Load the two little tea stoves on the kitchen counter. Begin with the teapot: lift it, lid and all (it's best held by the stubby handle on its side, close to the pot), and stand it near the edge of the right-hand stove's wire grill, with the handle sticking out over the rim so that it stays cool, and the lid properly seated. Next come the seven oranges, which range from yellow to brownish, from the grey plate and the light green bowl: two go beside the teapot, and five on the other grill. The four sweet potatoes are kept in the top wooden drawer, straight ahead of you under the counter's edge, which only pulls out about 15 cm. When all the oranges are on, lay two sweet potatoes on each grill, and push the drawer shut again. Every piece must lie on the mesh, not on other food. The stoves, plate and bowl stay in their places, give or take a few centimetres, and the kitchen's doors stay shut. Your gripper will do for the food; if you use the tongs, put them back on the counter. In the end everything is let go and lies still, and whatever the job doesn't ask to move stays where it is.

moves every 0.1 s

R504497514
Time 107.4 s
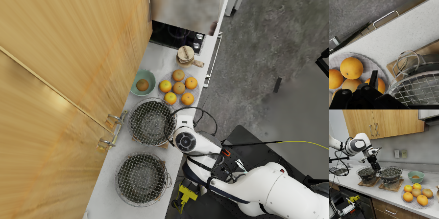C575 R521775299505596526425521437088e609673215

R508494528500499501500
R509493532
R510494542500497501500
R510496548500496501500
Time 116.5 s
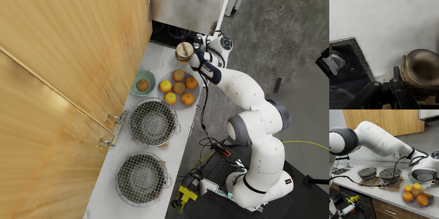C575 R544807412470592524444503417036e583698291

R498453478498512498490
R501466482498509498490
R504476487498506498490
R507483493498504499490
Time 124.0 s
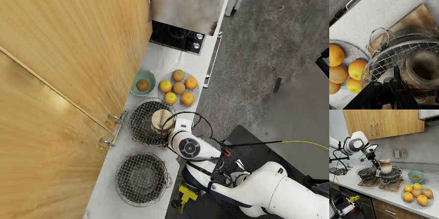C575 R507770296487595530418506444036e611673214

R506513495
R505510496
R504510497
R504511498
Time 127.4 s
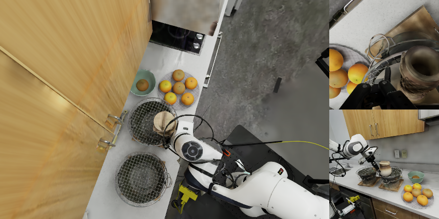C575 R509774295485594531417505445057e611673213

R501505499
R500503499
hold
hold
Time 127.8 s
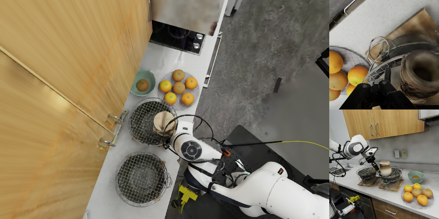C575 R509775295486594530417505445057e611673214

R502487496
R503474492
R507460488
R510449484
R518447487
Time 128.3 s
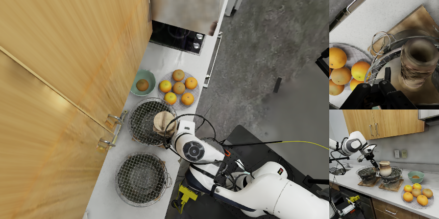C575 R510767294486594531416505446057e615675211

R525449492
R532457502497498499500
R536464509497498499500
R527475507497498499500
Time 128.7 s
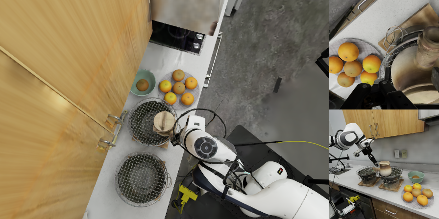C575 R518755297485594531416505446057e623678206

R525485513497498499500
R526491520498498498500
R521495517498498498500
R521501524499498498509
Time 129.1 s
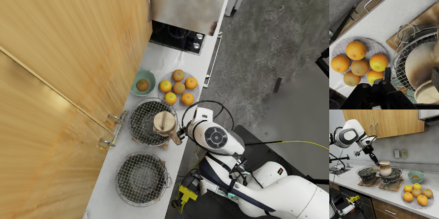C575 R525753302484594529416503446058e625679205

R520507529499498498509
R519511532500498497507
R517517538501498498505
R513522541501498498505
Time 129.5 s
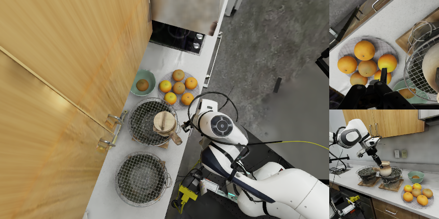C575 R530756311485595527416502446068e623678208

R512526542501498498505
R508521532501498498500
R506523532501498498506
R505524534501497498506
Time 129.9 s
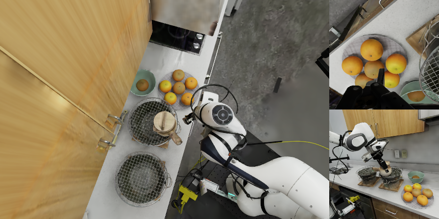C575 R533763320485595527416501446075e618675214

R505527538501497498505
R504521532501497498500
R503524533500497498505
R500525535500497498505
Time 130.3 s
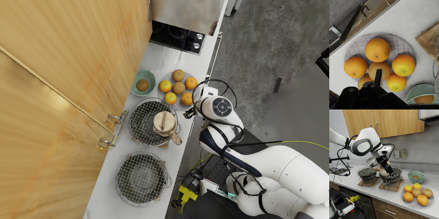C575 R535771328484595526416501445080e613672221

R500528539500497499500
R498522532500497499500
R496525532499497500506
R494527532499496501506
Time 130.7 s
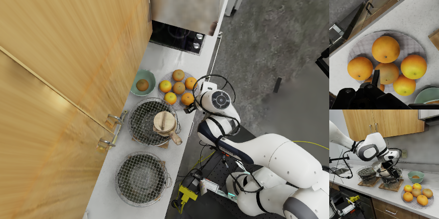C575 R537779337484596525417501444086e607671230

R493531535498496501505
R492524528499496501500
R491527528500496502500
R489530528502496503500
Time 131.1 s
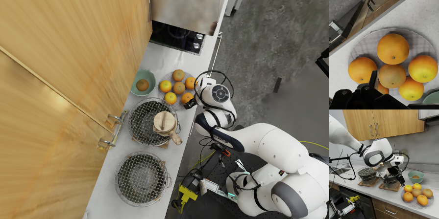C575 R538788344482595524418499443088e600671239

R490533528503496504500
R491528523502496503500
R492526520504497503500
R491522517505497504500
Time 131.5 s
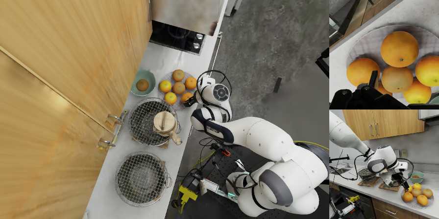C575 R538796349479594525419498441088e594672247

R492520515506497504500
R493518512505497503500
R494514509504497502500
R493511507504497501500
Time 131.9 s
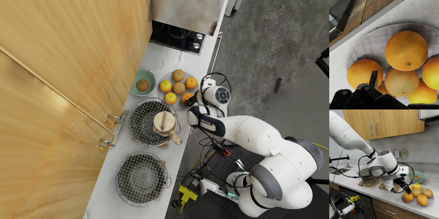C575 R538803353475592530419497441088e588674252

R491508506503497501500
R489507505503497501500
R489507505502497501500
R489507506502498501500
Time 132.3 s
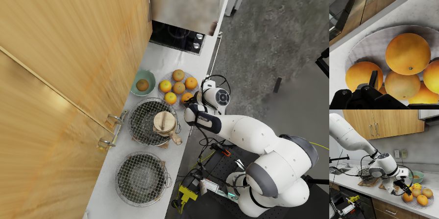C575 R538806353474592531420498440088e585675254

R490507506502498501500
R492504506502498501500
R492501506
R493499505
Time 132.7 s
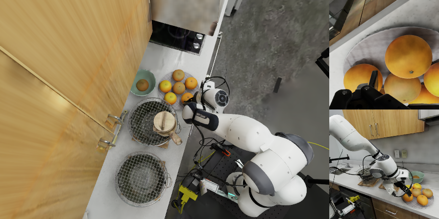C575 R537808354474591531420498440088e583676255

R493497505
R492497504
R492497504
R493498503
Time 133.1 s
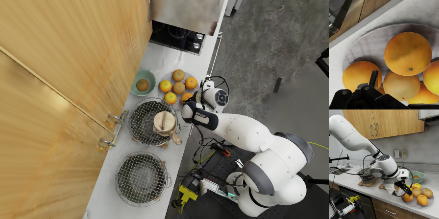C575 R536807354473591532421498439088e583676255

R496499502
hold
hold
hold
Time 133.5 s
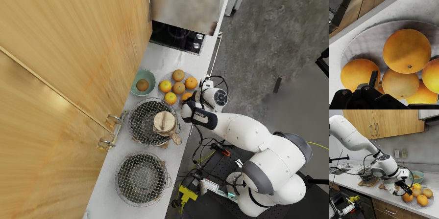C575 R536807355473591532421498439088e582676256

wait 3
R499509501501495501500
R498512501501494501500
R497524504502488501500
R496531507502489501500
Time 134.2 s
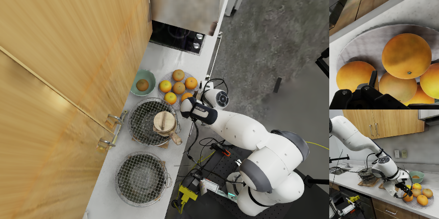C575 R535811354470590532425498434088e581677258

R494535508501491501500
R493533509500494500500
R491528509500496500500
R491521508
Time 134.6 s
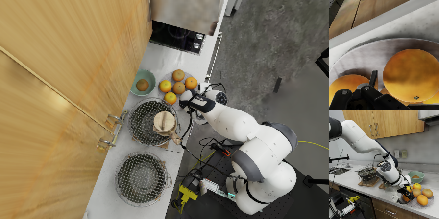C575 R535820355468590530429498429088e577681266

R492515507
R494508506
R496503505
R498499504
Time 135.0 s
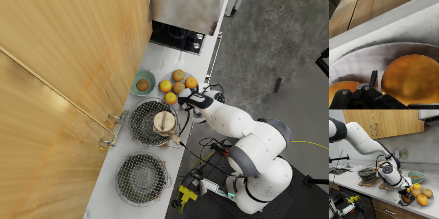C575 R533824356467590530430498429088e575684269

R499498503
R499497503
R499498502
hold
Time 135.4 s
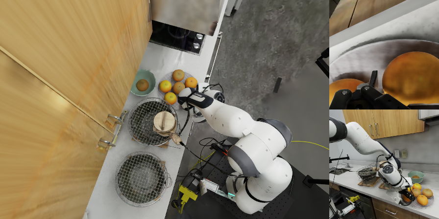C575 R533823357467590530430498429088e575684269

hold
R500500499500500500460
R500500499500500500460
R501500500500500500460
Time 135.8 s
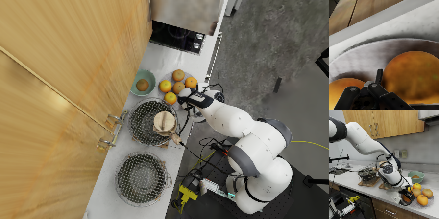C575 R533823357467589530430498429075e575684269

R501500500500500500460
R501500499500500500460
R501500499500500500460
R501500499500500500460
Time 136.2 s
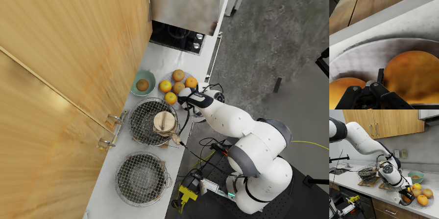C575 R533823357467589530430498429073e575684269

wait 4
R502486498
R503473497
R498457500499500501490
R493444501499500503490
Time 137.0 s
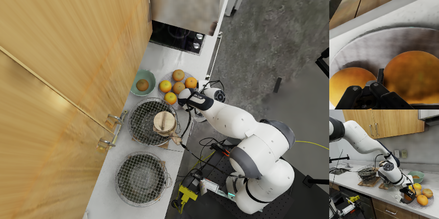C575 R533818360468589532430500428073e577682266

R479435500497500506490
R469431499496499509490
R460431497495500509490
R454433496495500508490
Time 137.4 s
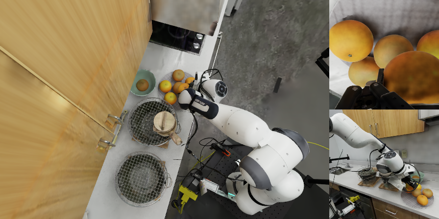C575 R525798364461587532431496428073e582677258

R449435494495501507490
R446438491495502505490
R445442485496504504490
R445444480496505502490
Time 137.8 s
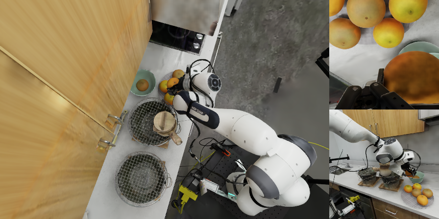C575 R509779363456584532431491428073e585675252

R446447474496506501490
R446448470496507500490
R447451466497508500490
R448453463497509500490
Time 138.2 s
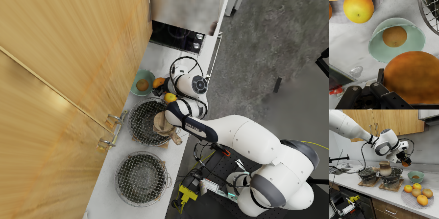C575 R491764356456583534427489432073e586673248

R455462464497508499490
R462469467498508499490
R468475470498507498490
R479483479498506498490
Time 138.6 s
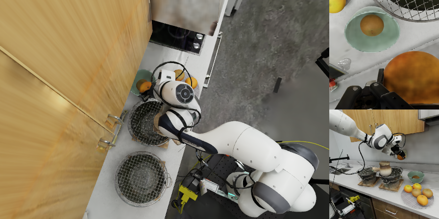C575 R477754347456582536425488435073e586673245

R480486477498506498490
R479487475499506499490
R474487470500507499490
R481490475500506499490
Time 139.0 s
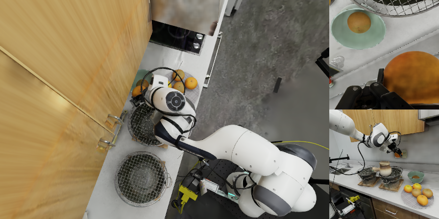C575 R469750340456582538423487438073e585673244

R481495472500505500490
R482499470500505501490
R482501469501505501490
R481507465502505503490
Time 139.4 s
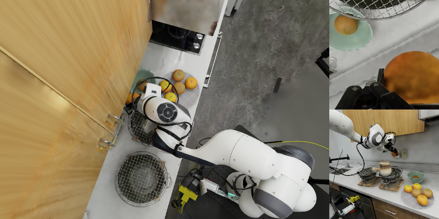C575 R462749331456581539422486439073e585673243

R481513463502505504490
R485517466502504504490
R490526467501505503490
R493533469500506502490
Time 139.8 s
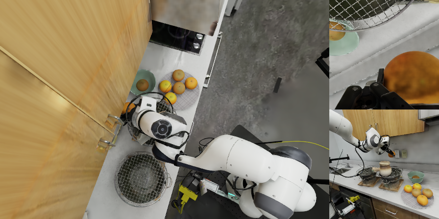C575 R456753321454579542421485441073e584673242

R496529477500505501490
R501533482497508497490
R505537487495512493490
R510542495493514489490
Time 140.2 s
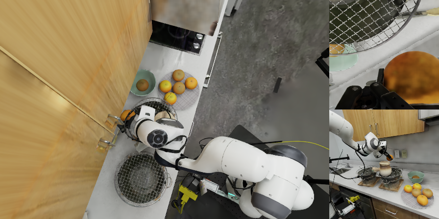C575 R455761316457580542418485445073e582673243

R512542500493514487490
R510534506494513489490
R505528507496510492490
R501524505498507495490
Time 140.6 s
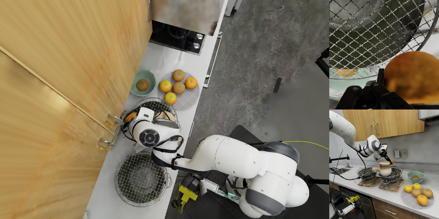C575 R459773316470587539412490454073e578675246

R500521503499506497490
R500518502500505498490
R500512503501504498490
R499509503502503499490
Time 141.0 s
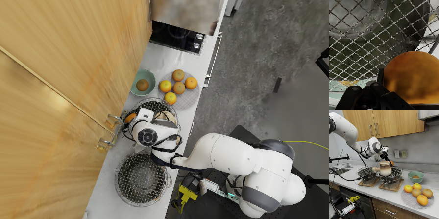C575 R459778315472588537411491456073e575676247

R499508503502503499490
R498509503502503500490
R498510503502503500490
R498511503502503500490
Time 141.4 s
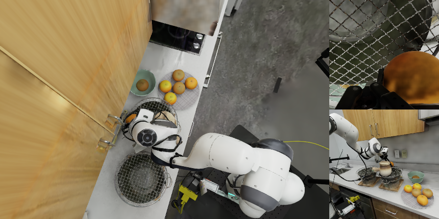C575 R459781315473589538410491457073e574676248

R498508503502503500490
R498506503502502500490
R498503504
R498501504502502500490
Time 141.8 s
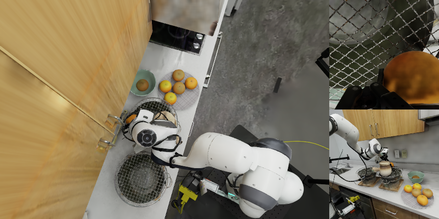C575 R459782315473589537410491457073e574677249

R498501504502502500490
R498501504502502500490
R498501503
R499501502
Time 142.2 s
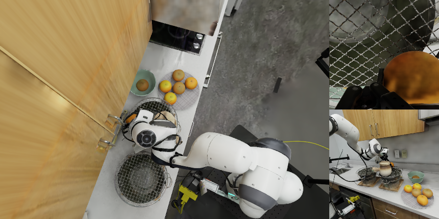C575 R459782316474588539410492457073e573677249

hold
hold
hold
hold
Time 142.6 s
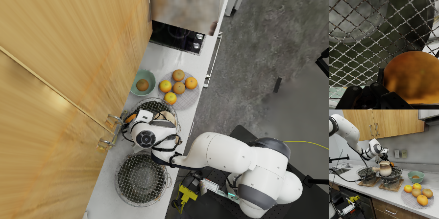C575 R459782316474588539410492458073e573677249

hold
R501500500500500500516
R501500500500500500516
R501500500500500500516
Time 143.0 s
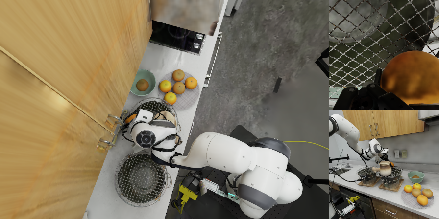C575 R459782316474588539410492458083e573677249

R501500500500500500510
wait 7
R503488497
R505475495
R504460493502497502500
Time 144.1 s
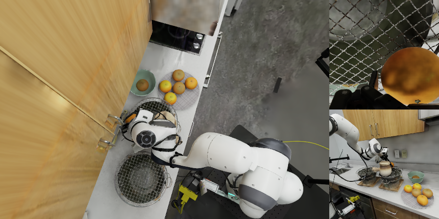C575 R458780316473587540410491458088e574676248

R504449491503495503500
R502447494505489504500
R502451499506485505500
R508459509504485503500
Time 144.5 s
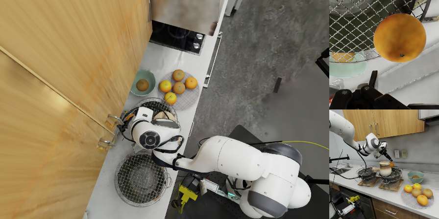C575 R457766317466584543413490451088e579674244

R514465519503486502500
R522472529501489499500
R526477533500491497500
R525482530499493496500
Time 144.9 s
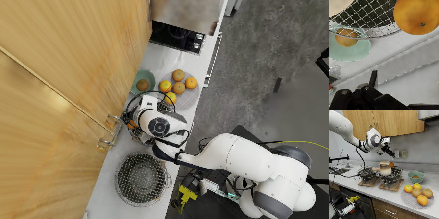C575 R462756326462583542419491442088e584673243

R527488530498493495500
R529492529497494493500
R531494531496494492500
R523495522497495494500
